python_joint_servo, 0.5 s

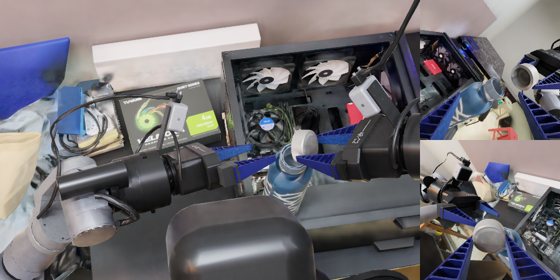R joints 22 -89 -74 -129 -141 70 -83, 266 -176 499, 40 74 -54, 67 -64 -38, 51. L joints -42 32 -15 -138 73 58 40, 293 -106 445, 21 -97 -12, -58 -22 79, 95. Camera -70 30 1332, 41 -7 -91, -16 -99 0
right.servo_j([0.377, -1.549, -1.289, -2.255, -2.466, 1.215, -1.445])
right.gripper.move(0.051)
left.servo_j([-0.728, 0.558, -0.270, -2.400, 1.273, 1.010, 0.705])
left.gripper.move(0.095)

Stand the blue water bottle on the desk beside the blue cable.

right.servo_j([0.377, -1.815, -1.388, -2.148, -2.445, 1.378, -1.213])
right.gripper.move(0.010)
left.servo_j([-0.625, 0.586, -0.338, -2.447, 1.222, 0.922, 0.992])
left.gripper.move(0.101)
